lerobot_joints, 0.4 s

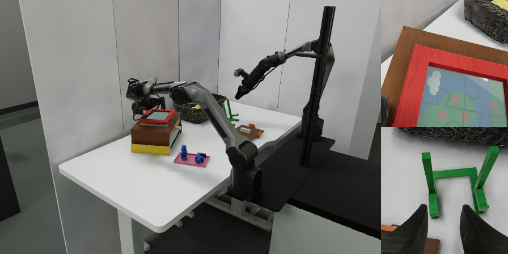R joints 14 82 -49 -5 26 7, 351 -237 163, 56 10 -82, 18 -98 0, 28. L joints 5 134 -118 -52 66 74, 548 176 158, 31 -73 -61, -79 -55 26, 99. Camera -441 1112 636, 59 -71 -38, -77 -64 1
{"right_j1.pos": 13.5, "right_j2.pos": 81.8, "right_j3.pos": -48.7, "right_j4.pos": -5.3, "right_j5.pos": 26.0, "right_j6.pos": 7.4, "right_grip.pos": 28, "left_j1.pos": 4.7, "left_j2.pos": 134.0, "left_j3.pos": -118.2, "left_j4.pos": -52.4, "left_j5.pos": 66.4, "left_j6.pos": 73.8, "left_grip.pos": 99}

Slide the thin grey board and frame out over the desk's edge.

{"right_j1.pos": 13.5, "right_j2.pos": 81.8, "right_j3.pos": -48.7, "right_j4.pos": -5.3, "right_j5.pos": 26.0, "right_j6.pos": 7.4, "right_grip.pos": 28, "left_j1.pos": 5.1, "left_j2.pos": 136.2, "left_j3.pos": -121.9, "left_j4.pos": -51.6, "left_j5.pos": 68.8, "left_j6.pos": 70.6, "left_grip.pos": 100}
